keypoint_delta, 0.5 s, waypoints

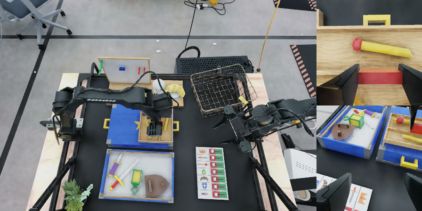R 244 701 191, -80 56 -20, -24 -1 97, 60. L 8 777 282, 36 93 -1, -4 0 -100, 44. Camera 910, 0 91 42, 100 0 0

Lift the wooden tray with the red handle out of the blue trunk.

R501501500500498496498498505 L500512500502500544498500456
